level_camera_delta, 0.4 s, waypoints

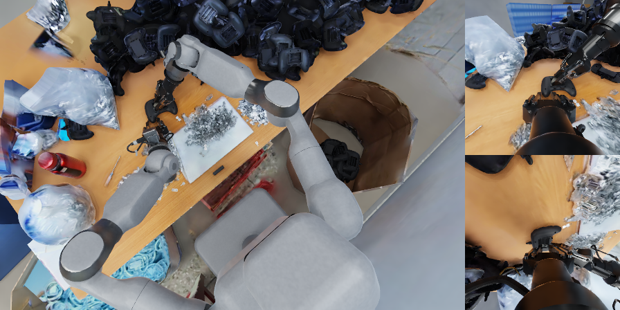R -295 1154 420, -52 78 -35, 38 -16 -91, 19. L -307 1163 375, -29 64 71, 93 0 37, 30. Camera 1906, 0 98 20, 100 0 0

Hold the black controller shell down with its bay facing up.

R500500500500500500515 L502500500500500500490
